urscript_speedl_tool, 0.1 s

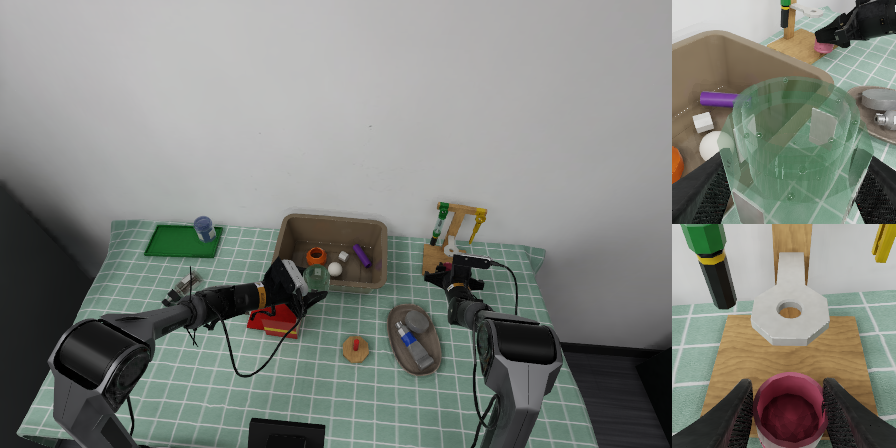R 317 815 541, 15 51 85, 98 0 -18, 39. L -40 725 436, 81 40 44, 49 -4 -87, 63. Camera 872, 1 76 65, 100 -1 0

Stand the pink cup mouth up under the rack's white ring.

speedl(in_tool([0.029, 0.004, 0.081, 0.00, 0.00, 0.00]), a=5) # right
rq_move(255) # right
speedl(in_tool([-0.019, -0.280, -0.076, 0.58, -0.09, -0.29]), a=5) # left
rq_move(198) # left
